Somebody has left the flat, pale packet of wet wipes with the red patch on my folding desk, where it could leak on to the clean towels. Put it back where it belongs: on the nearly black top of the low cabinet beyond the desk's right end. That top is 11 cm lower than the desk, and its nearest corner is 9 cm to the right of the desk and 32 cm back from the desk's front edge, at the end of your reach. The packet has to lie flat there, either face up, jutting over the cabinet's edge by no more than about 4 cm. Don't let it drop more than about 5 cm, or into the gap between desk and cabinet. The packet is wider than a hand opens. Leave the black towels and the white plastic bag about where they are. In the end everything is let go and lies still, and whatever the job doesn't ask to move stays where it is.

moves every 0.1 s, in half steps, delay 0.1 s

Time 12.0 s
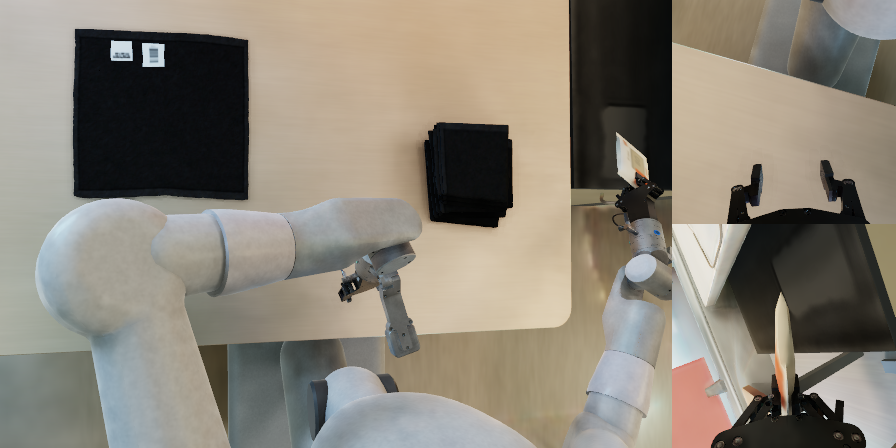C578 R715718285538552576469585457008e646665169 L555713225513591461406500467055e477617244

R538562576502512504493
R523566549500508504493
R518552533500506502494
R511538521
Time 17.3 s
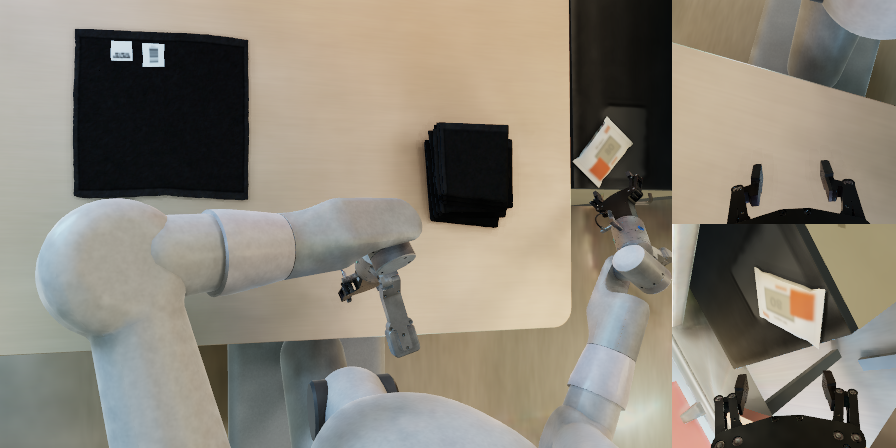C578 R706724279539565566458576450070e639669168 L555713225513591461406500467055e477617244

hold
hold
hold
hold
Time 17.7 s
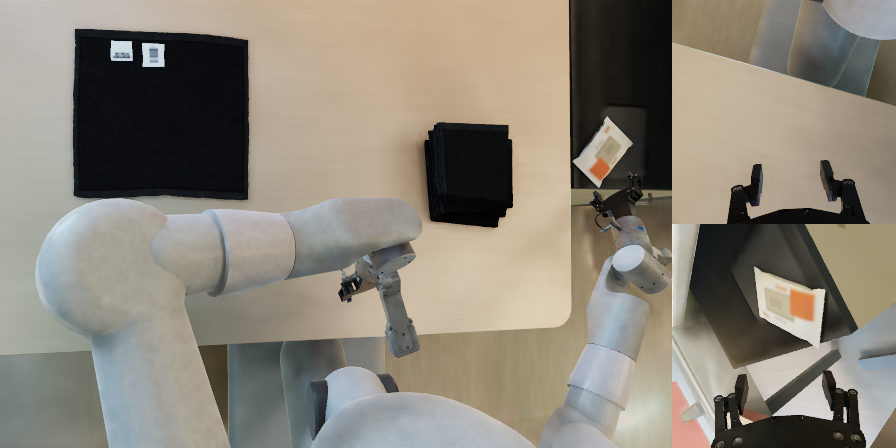C578 R706724279539565566458576450070e639669168 L555713225513591461406500467055e477617244

done
